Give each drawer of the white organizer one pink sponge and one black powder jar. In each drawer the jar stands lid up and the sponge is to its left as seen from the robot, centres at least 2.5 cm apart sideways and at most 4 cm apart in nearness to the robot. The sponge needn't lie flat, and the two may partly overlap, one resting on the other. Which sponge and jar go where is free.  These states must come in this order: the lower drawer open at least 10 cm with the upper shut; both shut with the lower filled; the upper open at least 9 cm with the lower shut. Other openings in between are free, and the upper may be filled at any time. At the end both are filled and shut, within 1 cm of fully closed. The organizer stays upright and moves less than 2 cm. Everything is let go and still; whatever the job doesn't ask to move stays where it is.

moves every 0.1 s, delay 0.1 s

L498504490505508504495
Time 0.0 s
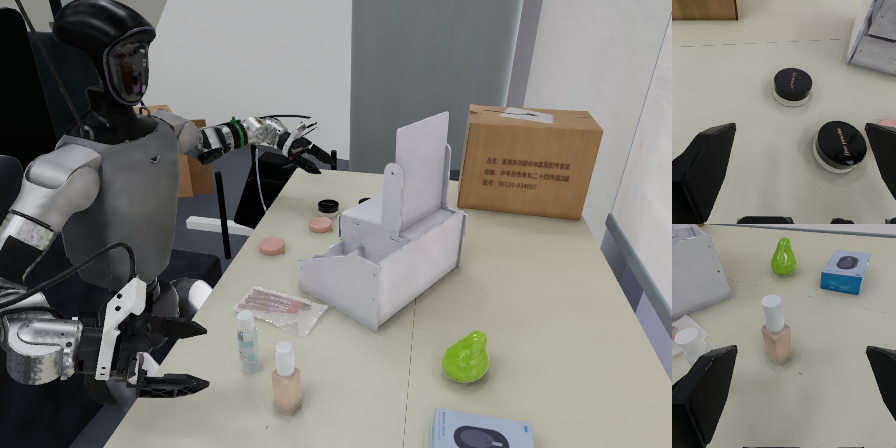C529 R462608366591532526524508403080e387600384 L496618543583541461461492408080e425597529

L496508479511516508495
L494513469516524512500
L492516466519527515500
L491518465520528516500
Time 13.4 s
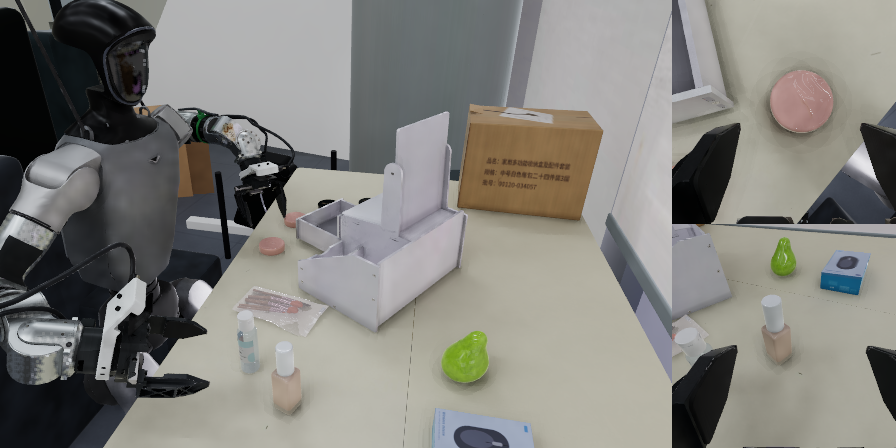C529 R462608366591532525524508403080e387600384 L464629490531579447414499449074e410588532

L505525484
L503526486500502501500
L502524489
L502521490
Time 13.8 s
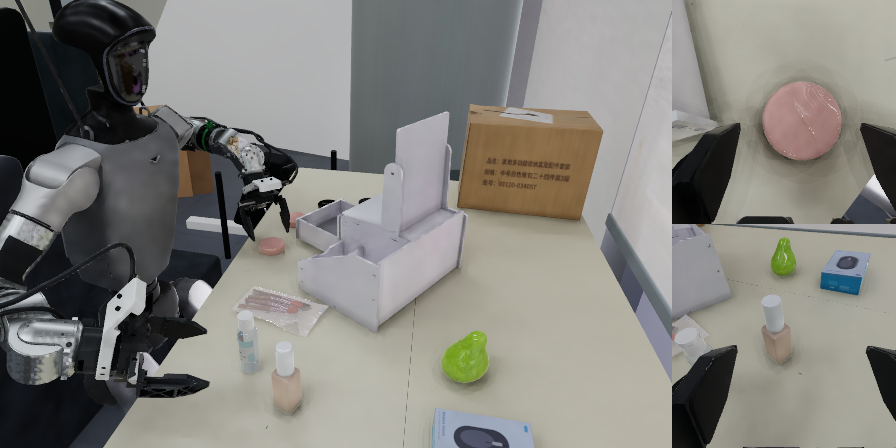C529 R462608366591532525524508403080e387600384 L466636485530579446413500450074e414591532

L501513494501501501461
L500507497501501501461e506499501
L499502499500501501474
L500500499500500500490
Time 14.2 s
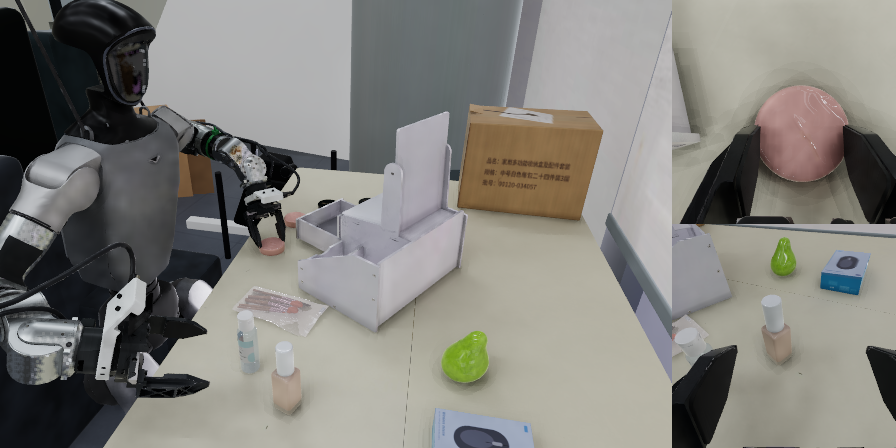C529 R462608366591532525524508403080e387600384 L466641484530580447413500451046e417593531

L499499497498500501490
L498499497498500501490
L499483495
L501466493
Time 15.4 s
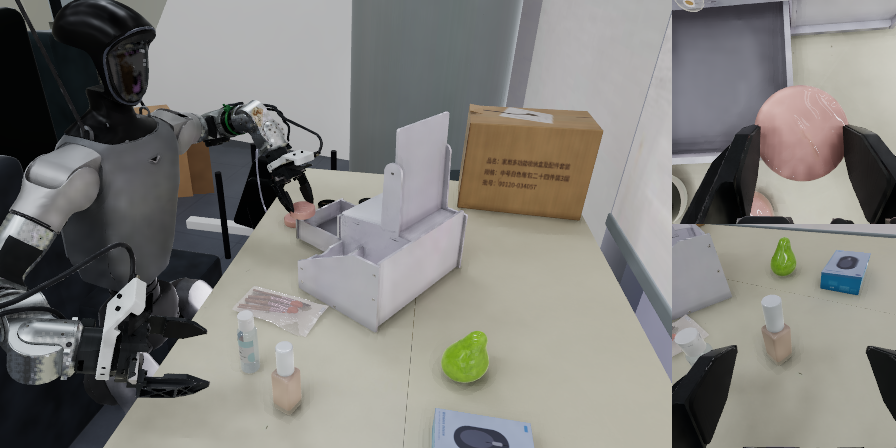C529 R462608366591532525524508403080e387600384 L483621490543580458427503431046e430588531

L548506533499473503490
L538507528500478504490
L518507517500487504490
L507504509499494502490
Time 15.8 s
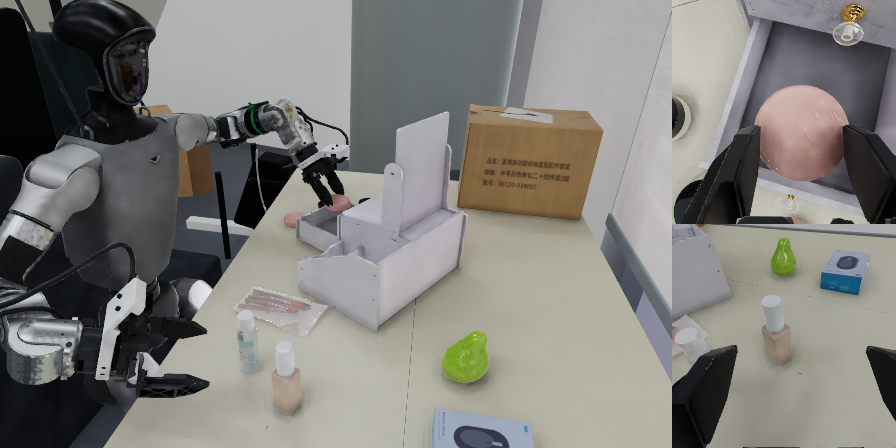C529 R462608366591532525524508403080e387600384 L503622501554580473455501411046e441588528

L501501504
L503496501
L504494500
L504494501
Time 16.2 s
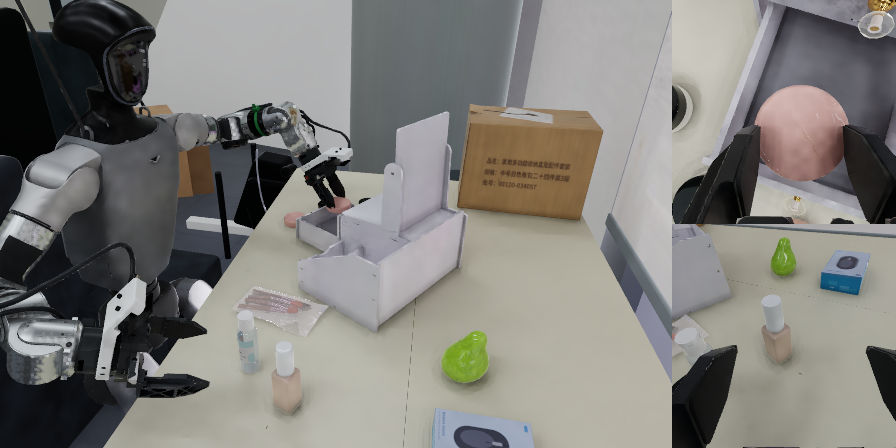C529 R462608366591532525524508403080e387600384 L503624502552581475457500409046e441588527

L504494501
L503496501
L502497500
hold
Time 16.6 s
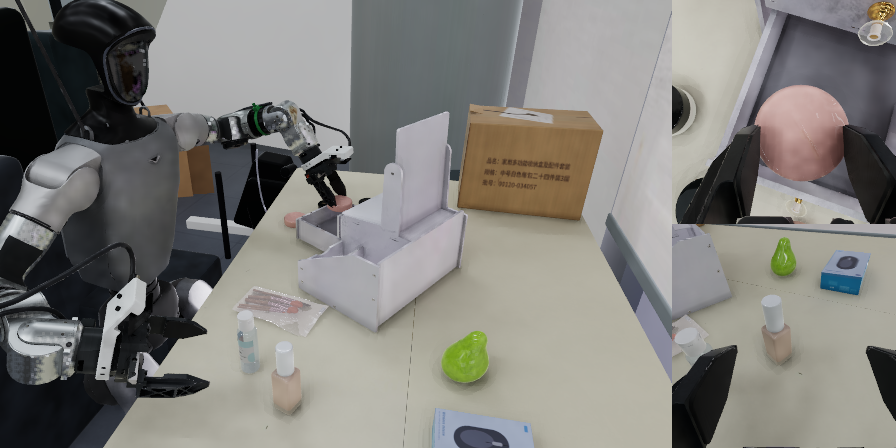C529 R462608366591532525524508403080e387600384 L504623502553581475458500409046e442588527

hold
hold
hold
L503510498
L506521496
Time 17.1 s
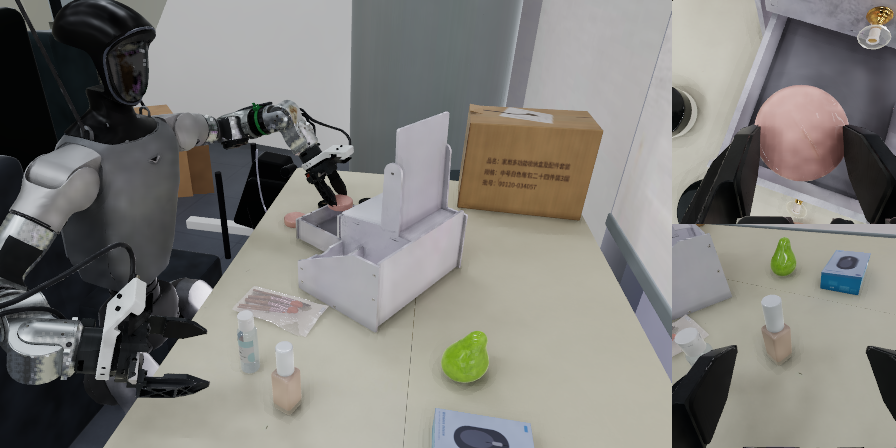C529 R462608366591532525524508403080e387600384 L504623502554580474458499409046e442588527

L507529497
L506532501
L505526502
L503522502
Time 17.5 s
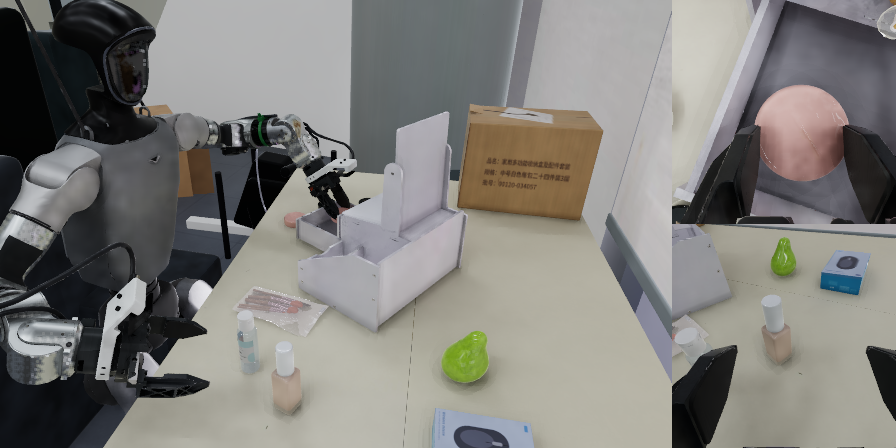C529 R462608366591532525524508403080e387600384 L506631500554580473458498409046e442592525

L501514502
L500508502
L499505502502501501516
L499504502502500501516
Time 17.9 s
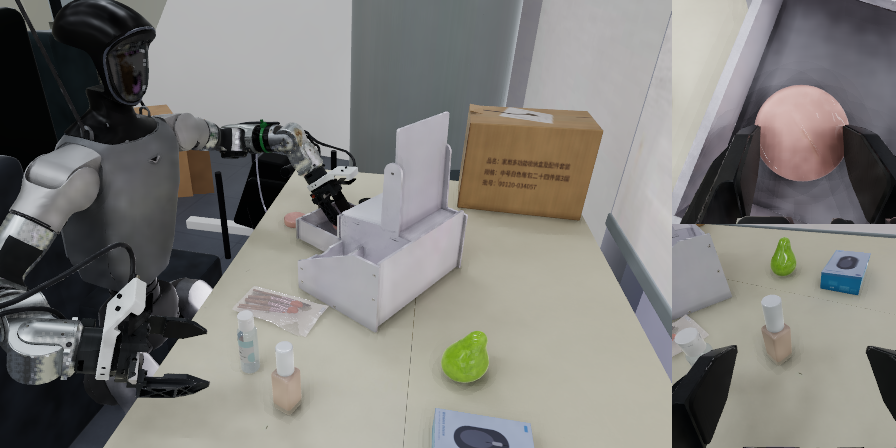C529 R462608366591532525524508403080e387600384 L507635500554580473458498409048e442593525

L500503502503500500511
L500502502
L496489503
L492476504
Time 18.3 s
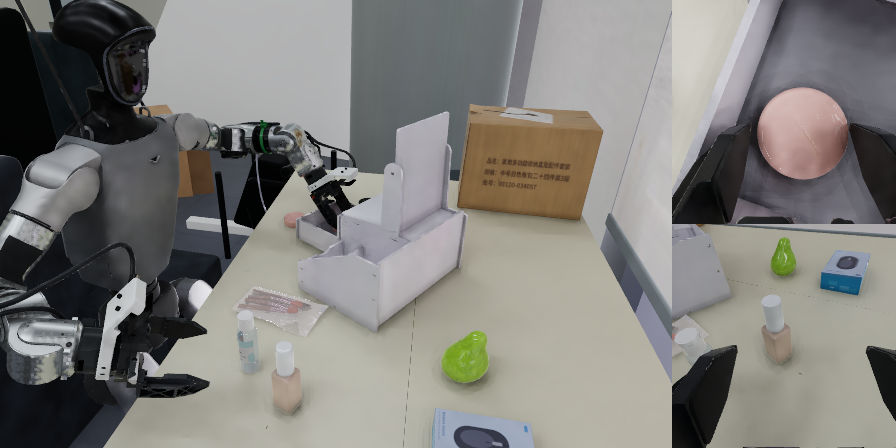C529 R462608366591532525524508403080e387600384 L507635501554580475458500409060e442593525

L486467511
L481464512496500501500
L478475524494499500500
L478483532493498498500
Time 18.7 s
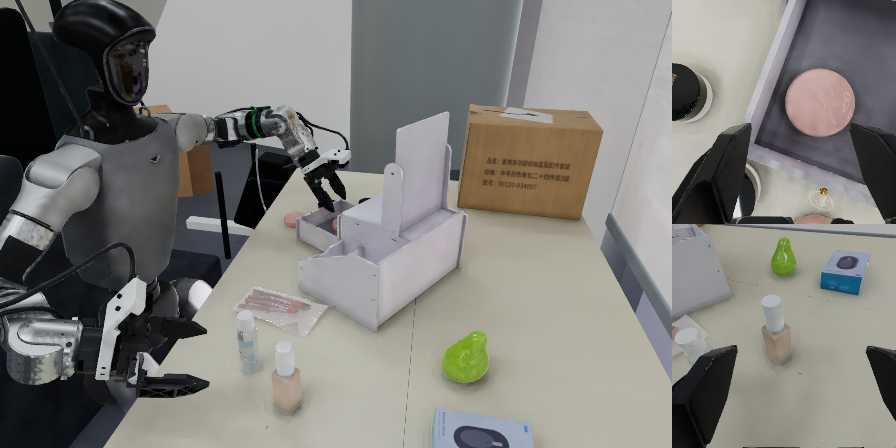C529 R462608366591532525524508403080e387600384 L502626509554582480460504409060e437588529

L479487541494497494510
L484484549497496491510
L490496542499496491506
L494508531500496492500
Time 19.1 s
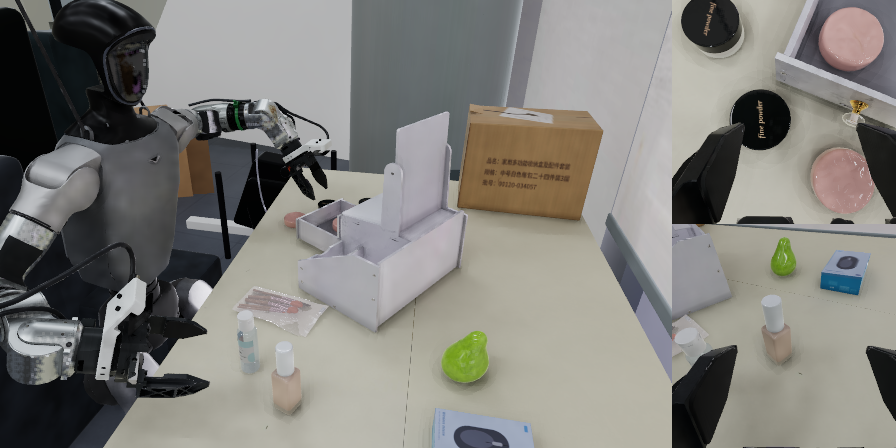C529 R462608366591532525524508403080e387600384 L492626523555580477464498407070e425585533

L497511516500498495500
L498507509
L499503504
L498503503
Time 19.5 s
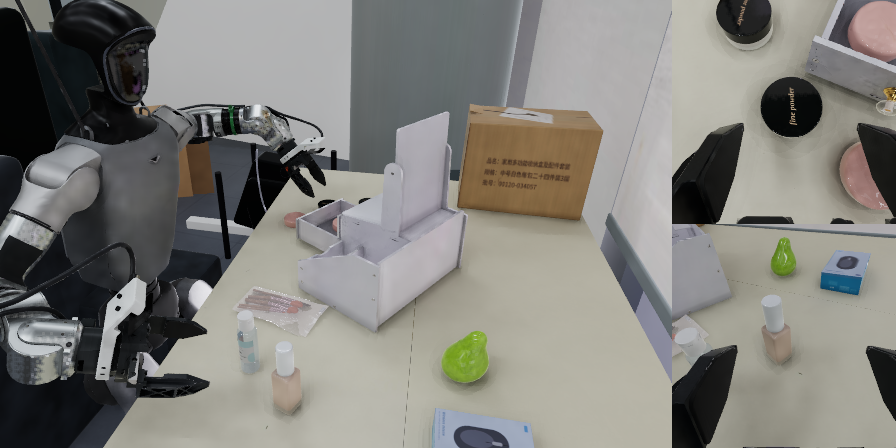C529 R462608366591532525524508403080e387600384 L491627528561576477466499406070e421587533

L498502502
L498502502
L498502502
L498501502
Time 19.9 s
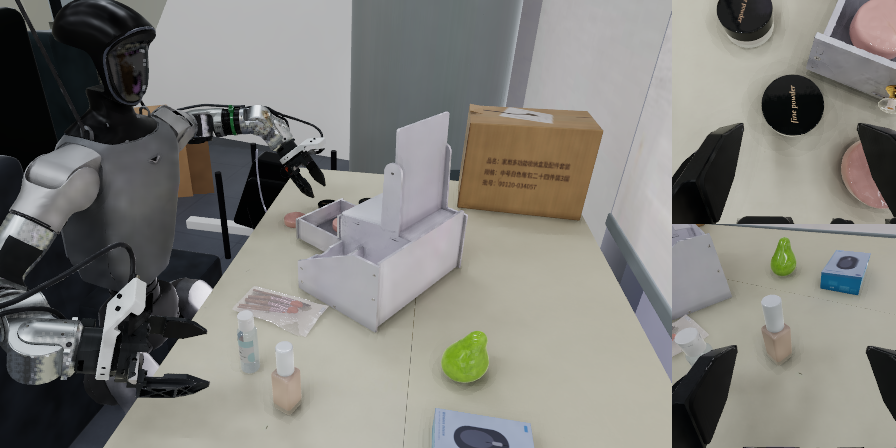C529 R462608366591532525524508403080e387600384 L491628528560576478466500406070e421587533

hold
hold
hold
hold
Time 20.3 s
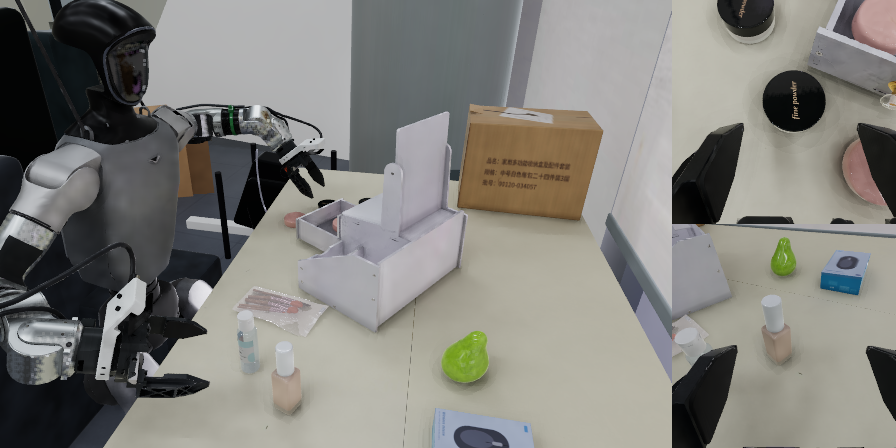C529 R462608366591532525524508403080e387600384 L491628529560577478466500406070e421587533

hold
L508510498
L515520495
L516527495
L512528497
L508526498501500503500
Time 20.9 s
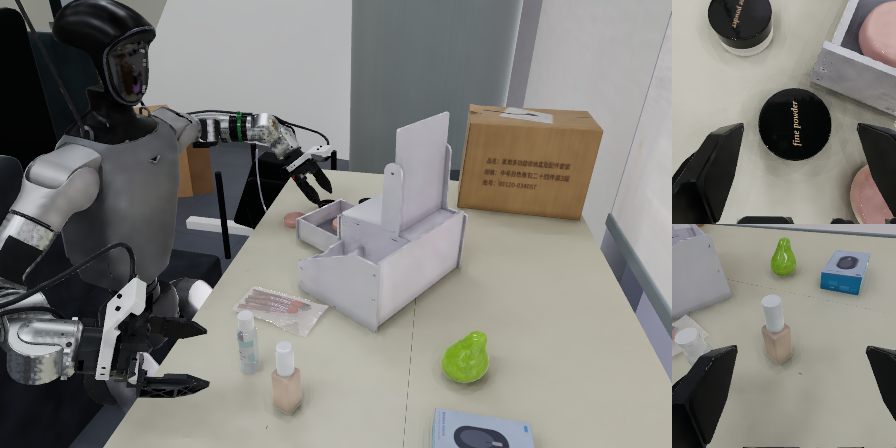C529 R462608366591532525524508403080e387600384 L496633527561576477466499406070e425590532

L506524498
L502516499501500502465
L500509500501500501465
L500503500501500500477
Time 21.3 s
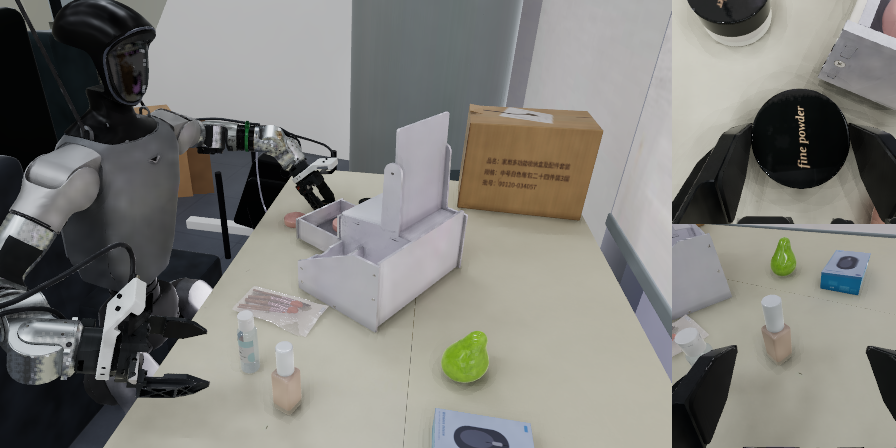C529 R462608366591532525524508403080e387600384 L498640526560577477466498406055e428593530

L500502499501500500484
L500502499501500501484
L500502499501500501484
L499486499
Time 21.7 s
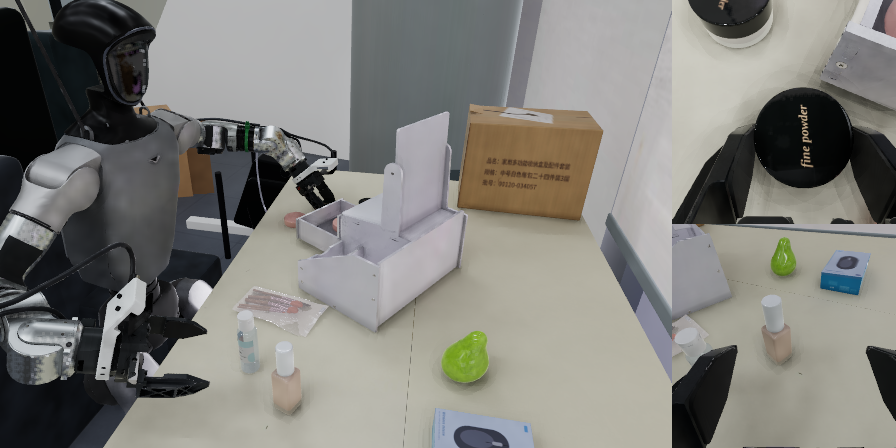C529 R462608366591532525524508403080e387600384 L498640526561576478466499406051e428593530

L497470500
L499452499
L504441492495501497490
L506454483494507497490
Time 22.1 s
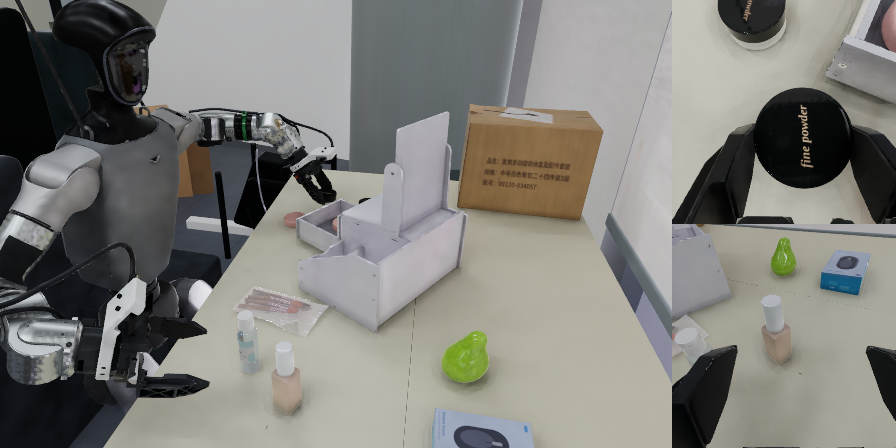C529 R462608366591532525524508403080e387600384 L497631529558579483467504406051e428588532

L506469475494514498490
L507484466495522499490
L507490462496528499490
L506496460497531500490
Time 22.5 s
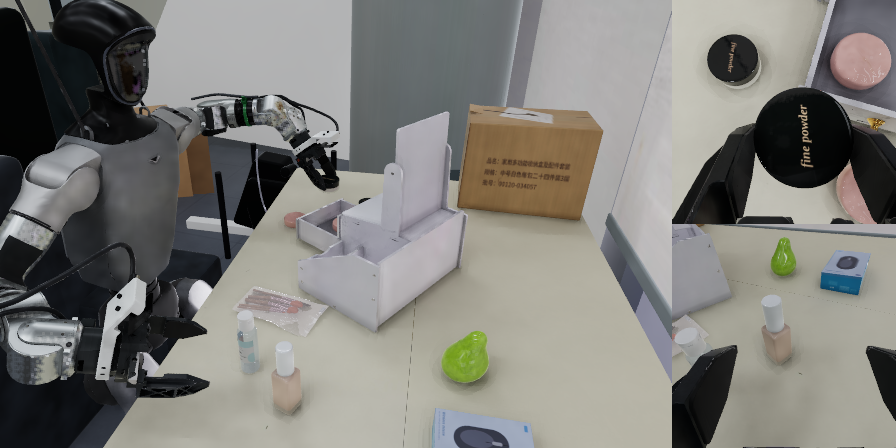C529 R462608366591532525524508403080e387600384 L498621522555578470451501413051e430581532

L505499461499533500490
L503503464501533500490
L500507466501532502490
L499509467502532503490
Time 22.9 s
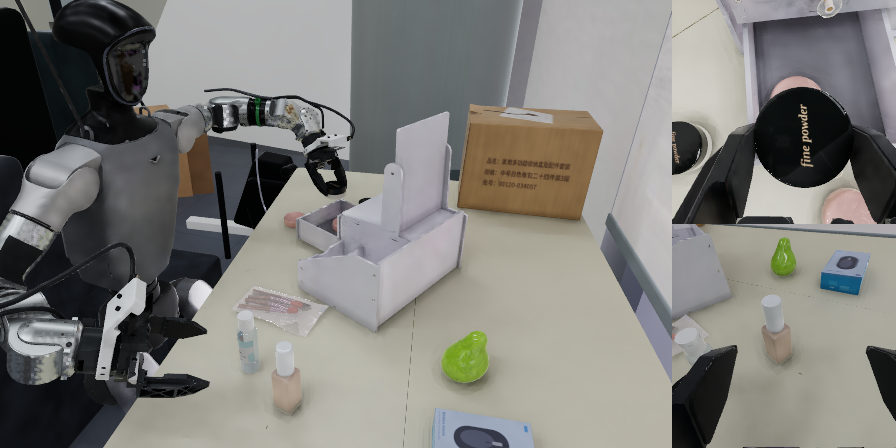C529 R462608366591532525524508403080e387600384 L501619506540575448421500439051e438580530

L499510467503533503490
L498509473504529503490
L499507478504525502490
L499504490503515501490
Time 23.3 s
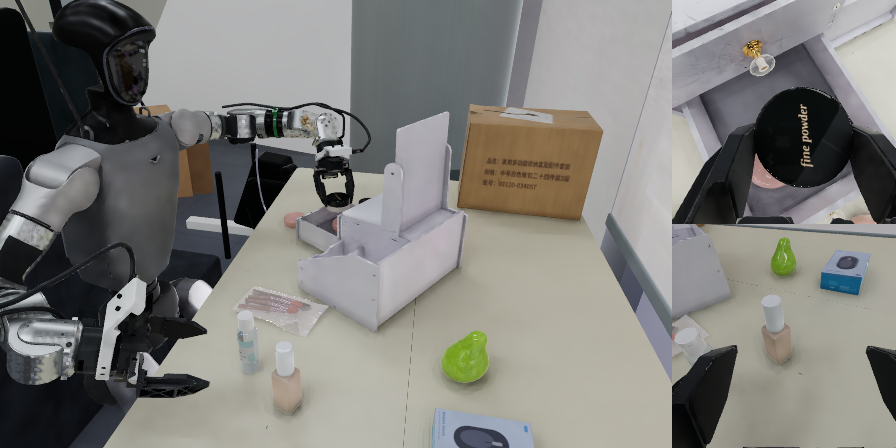C529 R462608366591532525524508403080e387600384 L502621494518576437404499472051e447584524

L499501497501507500490
hold
L501496499
L502495498
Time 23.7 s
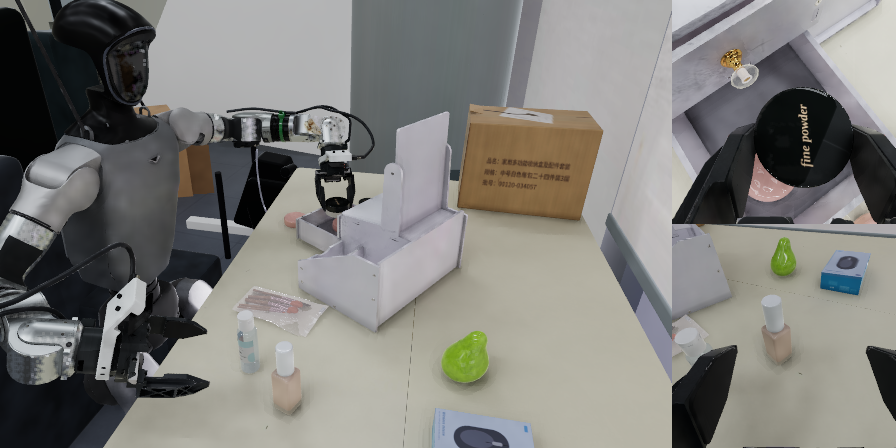C529 R462608366591532525524508403080e387600384 L501622492511578438402498481051e450586522

L502495498
L502496498
L501497499
L501498499
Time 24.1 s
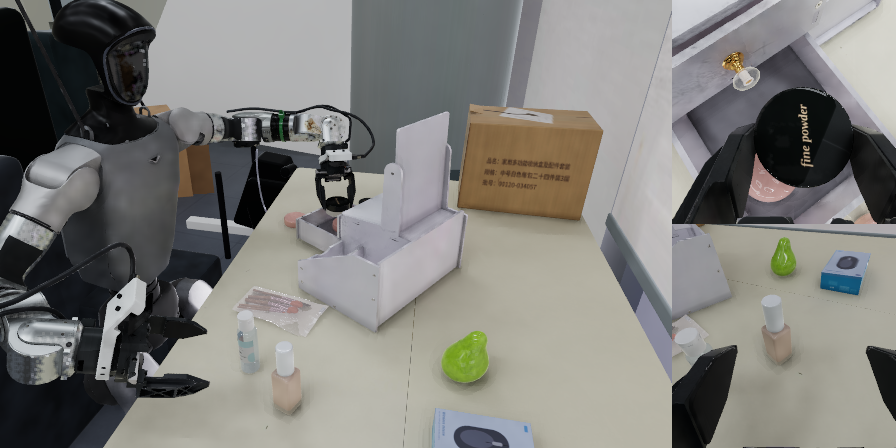C529 R462608366591532525524508403080e387600384 L501622492511577438402499481051e450586522

hold
hold
hold
hold
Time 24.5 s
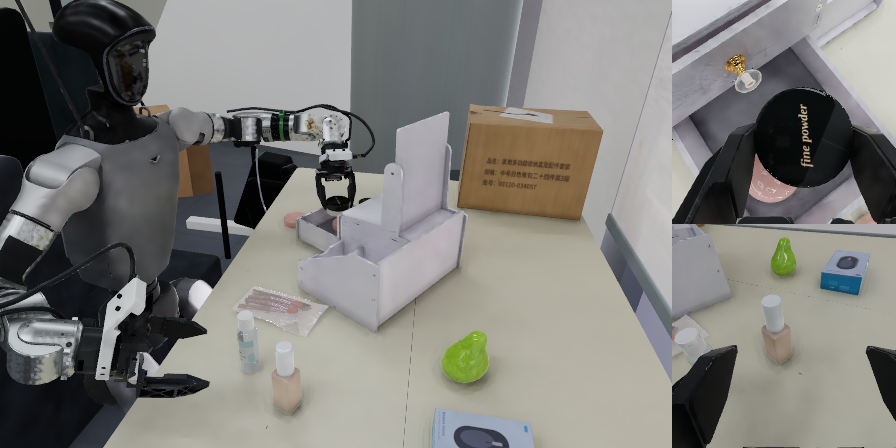C529 R462608366591532525524508403080e387600384 L501621492511577437402499481051e451586522

L500511494500502500490
L501523488500503500490
L501532486
L501535489
L501530492
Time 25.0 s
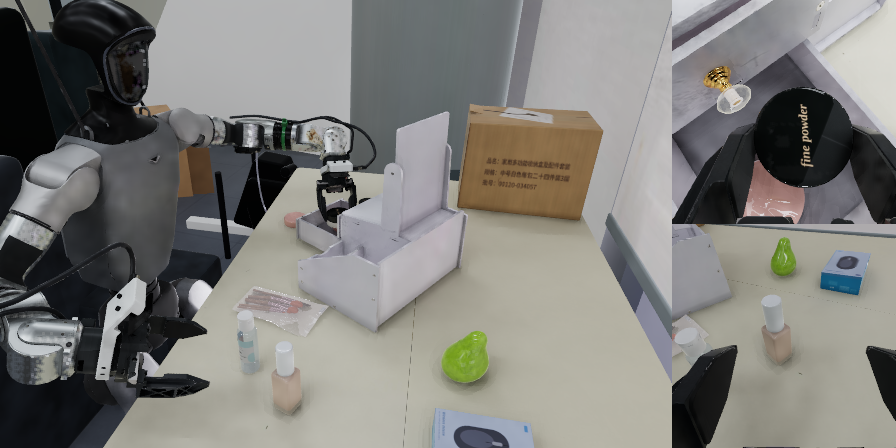C529 R462608366591532525524508403080e387600384 L502626488510576435401499484051e452589520

L501525494
L500516498
L499509500
L499505501502501500514
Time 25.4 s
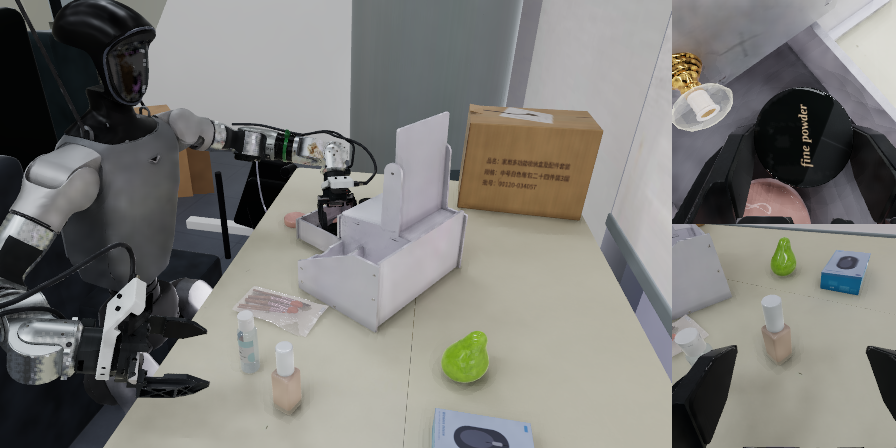C529 R462608366591532525524508403080e387600384 L502634485510576436401499484051e452592518

L498504500502501501511
L498504501502501501508
L498504500
L499490505
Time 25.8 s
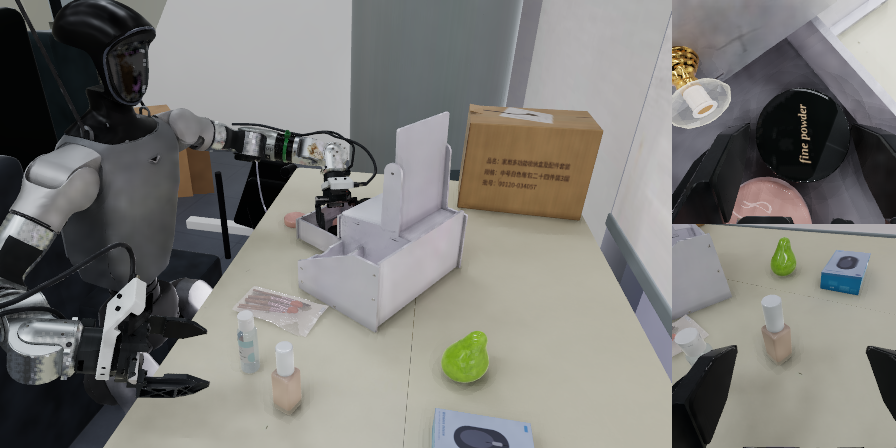C529 R462608366591532525524508403080e387600384 L502635486510577437401499484061e452592518

L498477510
L498467514
L498462513
L499473505496500500500e498482507
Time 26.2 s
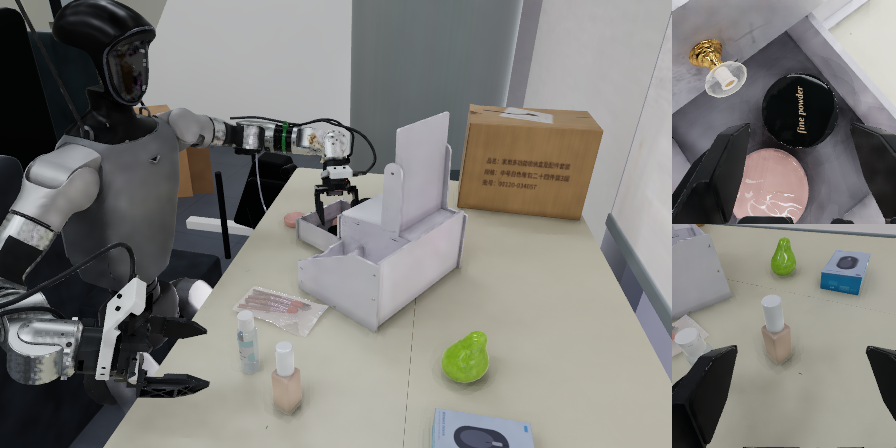C529 R462608366591532525524508403080e387600384 L502628491509580440401500485061e452589520

L499485499495499500500e499489504
L497496494495500501500
L498498495496500501500
L499496496496499501500
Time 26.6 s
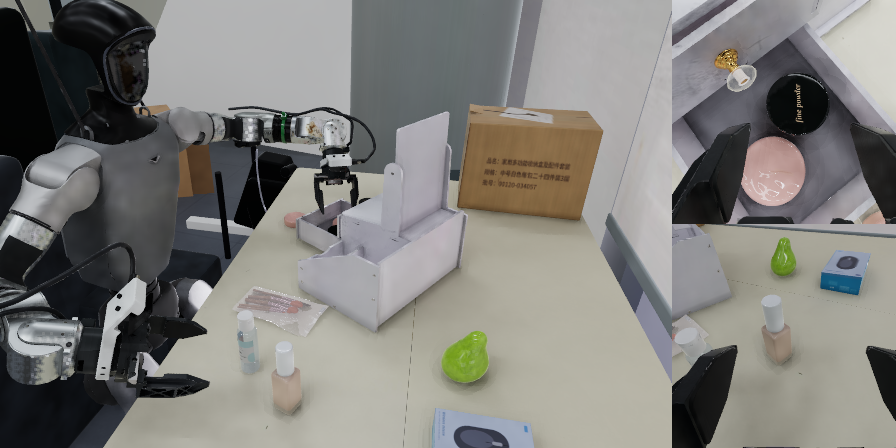C529 R462608366591532525524508403080e387600384 L501624492509580440401500485061e451585521

L500496497496499501500
L500496497497499500500
L500498499
hold
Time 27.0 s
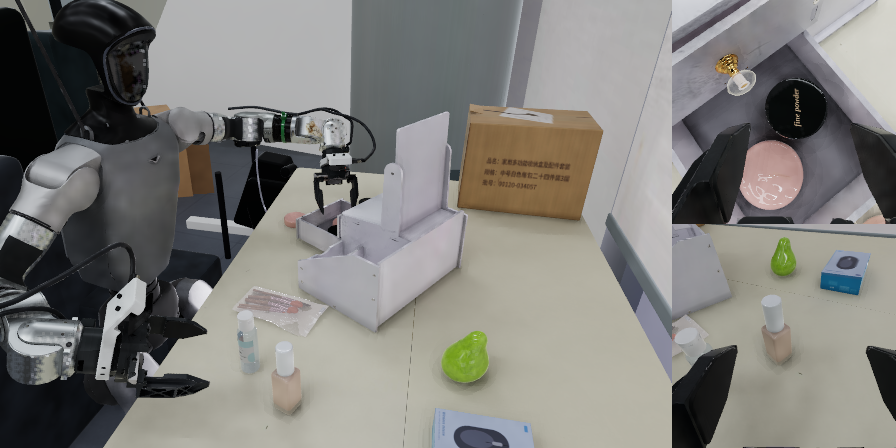C529 R462608366591532525524508403080e387600384 L501623491509578438401499484061e451585521

hold
hold
hold
hold
L496499517497494499460
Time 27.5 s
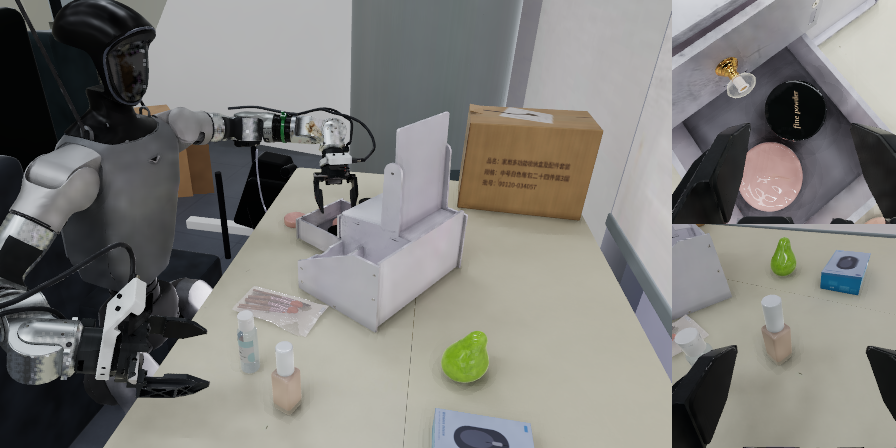C529 R462608366591532525524508403080e387600384 L501623491510578438401499484061e450585522

L491499533493487498460
L488495550490481496472
L490489553486478493491
L494491548487479491500
